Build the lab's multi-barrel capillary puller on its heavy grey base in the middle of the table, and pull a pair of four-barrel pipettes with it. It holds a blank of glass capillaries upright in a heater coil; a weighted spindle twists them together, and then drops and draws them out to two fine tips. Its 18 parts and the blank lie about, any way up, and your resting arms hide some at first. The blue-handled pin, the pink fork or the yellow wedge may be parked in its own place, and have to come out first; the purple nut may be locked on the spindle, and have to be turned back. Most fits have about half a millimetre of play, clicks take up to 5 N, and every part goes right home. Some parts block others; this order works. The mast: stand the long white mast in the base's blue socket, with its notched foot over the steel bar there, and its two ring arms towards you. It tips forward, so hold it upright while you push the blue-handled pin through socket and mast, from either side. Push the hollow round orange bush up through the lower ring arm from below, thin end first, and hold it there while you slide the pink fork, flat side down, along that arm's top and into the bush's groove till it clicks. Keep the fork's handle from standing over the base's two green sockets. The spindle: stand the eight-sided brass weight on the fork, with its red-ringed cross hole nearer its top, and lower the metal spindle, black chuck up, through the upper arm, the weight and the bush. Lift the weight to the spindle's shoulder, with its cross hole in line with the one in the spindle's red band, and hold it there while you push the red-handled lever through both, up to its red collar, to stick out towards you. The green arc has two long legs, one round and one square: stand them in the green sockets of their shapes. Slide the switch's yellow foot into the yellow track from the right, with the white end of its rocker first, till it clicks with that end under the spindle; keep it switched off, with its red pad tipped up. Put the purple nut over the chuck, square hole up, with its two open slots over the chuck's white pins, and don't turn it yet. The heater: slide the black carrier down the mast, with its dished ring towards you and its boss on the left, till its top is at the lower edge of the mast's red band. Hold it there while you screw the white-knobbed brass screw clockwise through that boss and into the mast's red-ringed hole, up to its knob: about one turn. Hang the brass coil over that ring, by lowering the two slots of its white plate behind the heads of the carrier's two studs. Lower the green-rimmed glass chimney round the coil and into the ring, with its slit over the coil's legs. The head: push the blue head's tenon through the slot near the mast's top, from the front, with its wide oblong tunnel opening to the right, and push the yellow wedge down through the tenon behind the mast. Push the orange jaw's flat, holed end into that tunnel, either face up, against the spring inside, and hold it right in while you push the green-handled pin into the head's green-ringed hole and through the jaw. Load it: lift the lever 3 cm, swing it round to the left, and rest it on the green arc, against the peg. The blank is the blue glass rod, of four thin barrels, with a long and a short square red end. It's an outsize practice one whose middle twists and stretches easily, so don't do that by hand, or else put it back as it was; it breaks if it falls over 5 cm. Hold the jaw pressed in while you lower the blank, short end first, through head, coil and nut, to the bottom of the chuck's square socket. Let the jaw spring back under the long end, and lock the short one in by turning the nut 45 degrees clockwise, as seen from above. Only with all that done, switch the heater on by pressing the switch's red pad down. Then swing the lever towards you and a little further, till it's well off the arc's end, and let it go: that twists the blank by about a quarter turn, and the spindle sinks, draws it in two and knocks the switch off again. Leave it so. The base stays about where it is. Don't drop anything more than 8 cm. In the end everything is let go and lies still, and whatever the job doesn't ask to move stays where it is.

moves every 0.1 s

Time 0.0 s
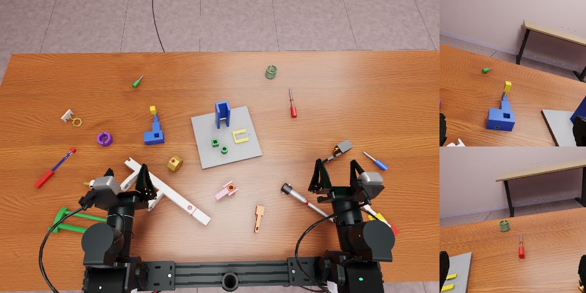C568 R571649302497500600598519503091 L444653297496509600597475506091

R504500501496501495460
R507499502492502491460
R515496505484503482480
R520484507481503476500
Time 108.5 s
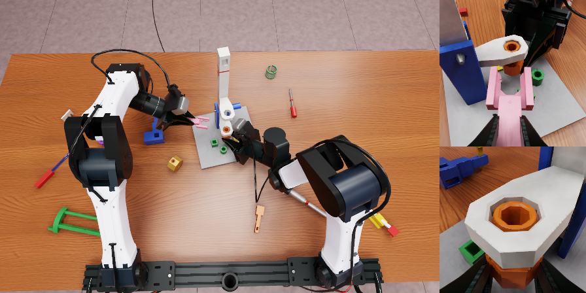C568 R505690335424533555560503580030 L483673340585551487484501401015

R501488501504500501490
R501488501504500501490
R501488501504500501490
R501488501504500501490
R501488501504500501490
R501490501503500501490
R501494500
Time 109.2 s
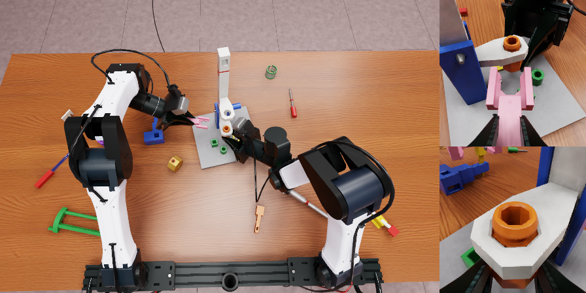C568 R505687335423531556559502580030 L483673340585551487484501401015

R502498500
R502499500
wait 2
R501499499 L504500500500501500490
R500499498 L507501500500503500490
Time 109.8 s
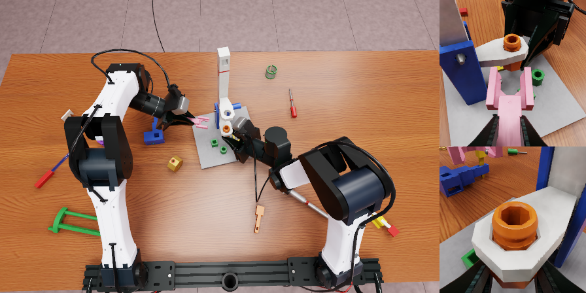C568 R505687336423531556559501580030 L483673340585551486484500401015

L510502501500505500490
L511503501500506500490
L510504501501506501490
L509504502502506501490
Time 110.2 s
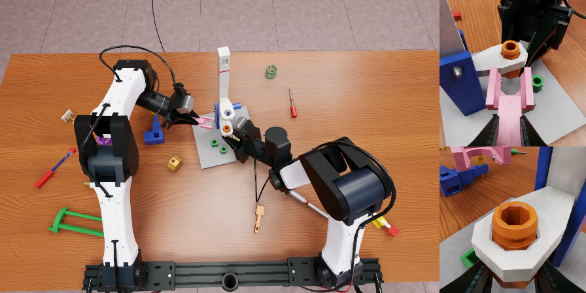C568 R505687336424531557560501580030 L486673341585550481479499402015

L510504501502506501490
L511506499501505501490
L513507497501503502490
L514507496
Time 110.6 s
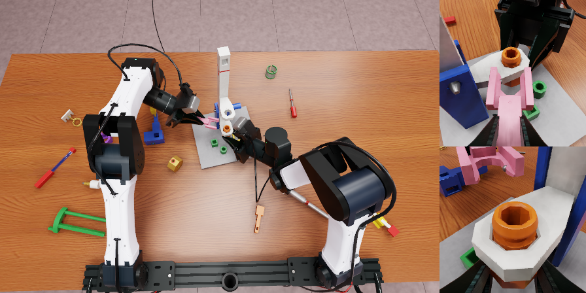C568 R505687336424531557560501580030 L490674341584550479474502403015

L509506496
L504502494497500502490
L500499496
L499499497
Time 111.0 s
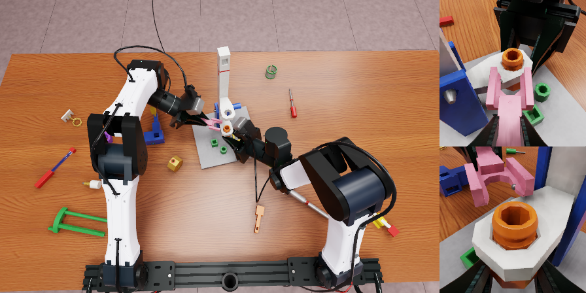C568 R505687336424531557560501580030 L492675341584550478474501404015

L499499497
L499499497
L499499497
L499499497
L499499497
L499498498
L499496499
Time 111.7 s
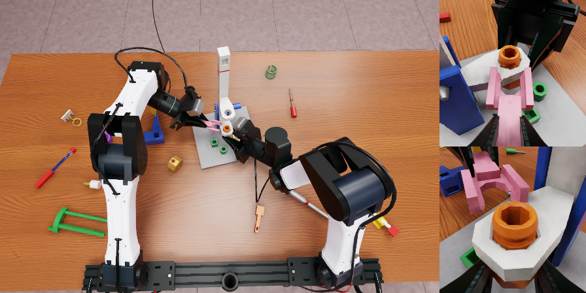C568 R505687336424531557560501580030 L492676340583550477474499403015

L499495500
L499495500
L499495500
L500495500
L500495500
L499495500
L499495500
L500495500
L500495500
L499495500
L499495500
L500495500
L499495500
L499495500
L501496500
L503497500502500500490
L504497499
L505497498500499500490
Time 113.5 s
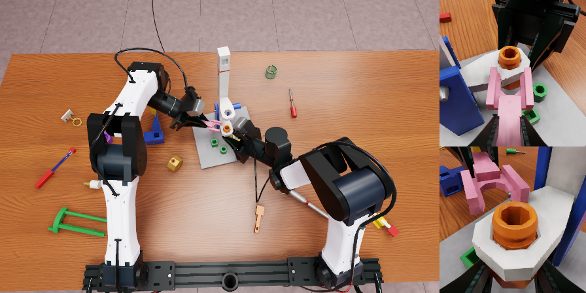C568 R505687336424531557560501580030 L493676340584550478475499403015

L506498498
L507498498
L508498497500500499490
L509498496
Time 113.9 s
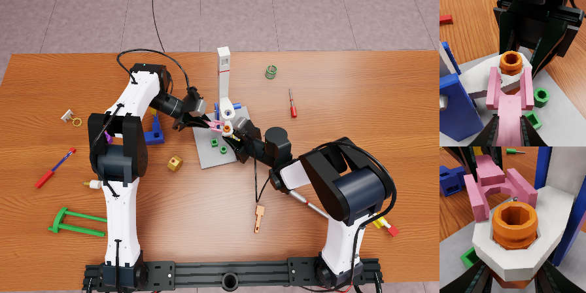C568 R505687336424531557560501580030 L494677340584549478476499403015

L510497496
L510497495500501500490
L510496495499501499490
L510496496
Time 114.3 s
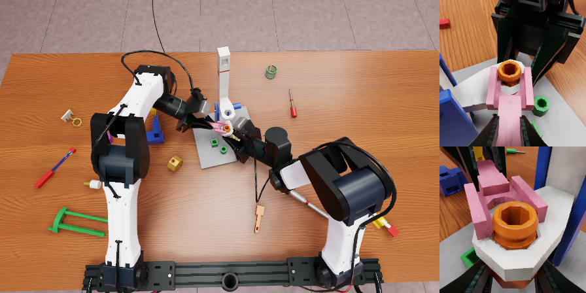C568 R505687336424531557560501580030 L497677339585548478475498403015

L509496497
L510496496
L511496495
L513496494500502499490
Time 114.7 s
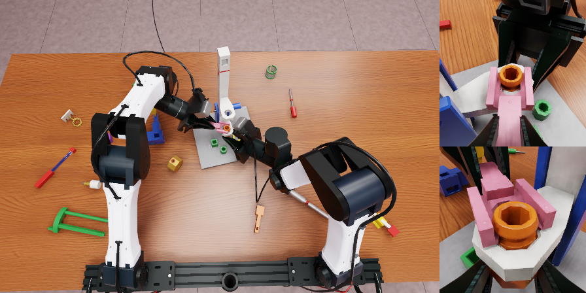C568 R505687336424531557560501580030 L498676339585548479476498403015

L515496494
L517496493
L519497492
L521496491499503498490
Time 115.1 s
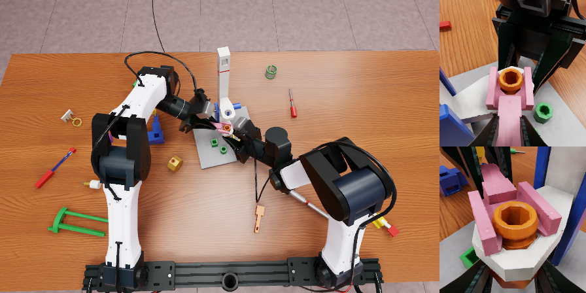C568 R505687336424531557560501580030 L500676338585549479476499403015

L521494491498503497490
L519493491498503496490
L520492491499503495490
L521492491499503495490
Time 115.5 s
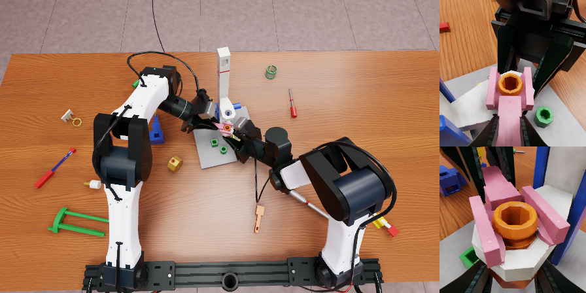C568 R506687336424531557560501580030 L501677338585549478476499403015

L518493491498503496490
L516493492499502496490
L513495494500502497490
L511495494
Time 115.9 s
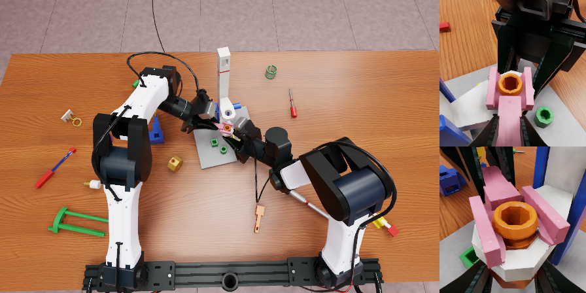C568 R506687336424531557560501580030 L501677338585549479476499403015

L508496495499502499490
L506497498500501499490
L503498499501501500490
L501499500501500501490
L500500500
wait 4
R502503504500502499490 L499495501501500500490
R505507507499504498490 L498489503502499499490
R505507507499504498532 L498490504503499499514
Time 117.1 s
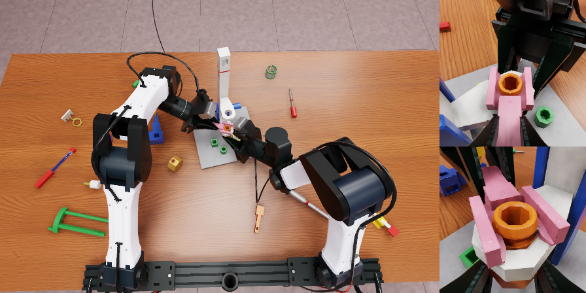C568 R506687336424531557560501580032 L501676338585549479476499403016

R505507507500504498532 L498490504503499499512
R505507507500504498526 L499490504502499498510
R506507508500505498500 L499492503
R506508508499505498500 L498493504
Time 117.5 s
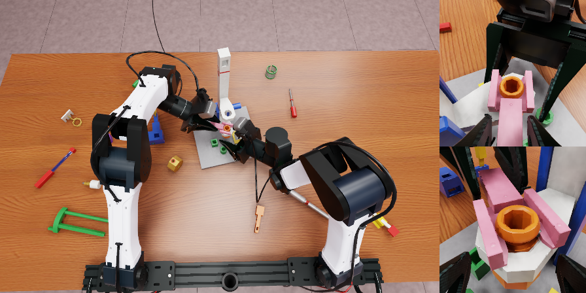C568 R505686335423530556559501580061 L501676338585549479477499403027

R507508508499506498500 L499493503
R516504502499506497500 L490491507
R525500495500506497500 L480490510
R532499492500505496500 L476488513504499499500
R538500496500505495500 L471493518506498499500
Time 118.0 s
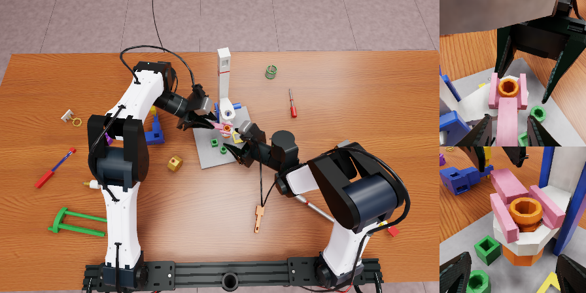C568 R510684331423530556559500581061 L497671339585549479477498403027

R542504503500505492492 L473503517506496500500
R545508506500504490492 L478509518506494500500
R550508508501504488500 L480514517505493500500
R555508507502504487500 L480514512502491500500
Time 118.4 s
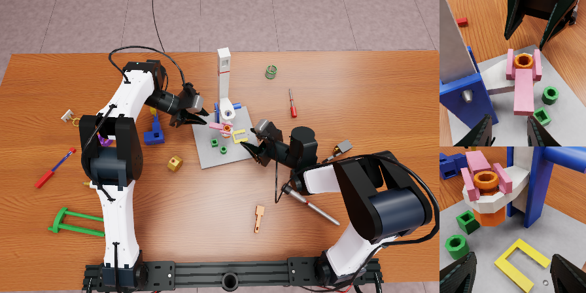C568 R523683332426536557560497580053 L492674343585551487482505402027

R560507504503504486500 L477509514503489500500
R563507501503504486500 L474502516503486500500
R567506494503504485500 L469496519505483499500
R570505489503503485500 L465494519505481499500
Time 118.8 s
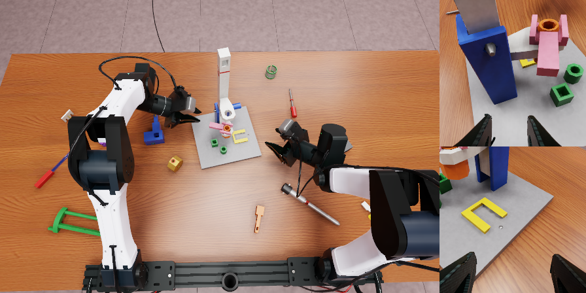C568 R543683331433544560563491577053 L485678348586551502495513401027

R574501479505503486500 L463493514502477497500
R577497471506502486500 L463492510500475495500
R573491460508502488500 L465488503496473492500
R568486454511502489500 L466484499494472490500
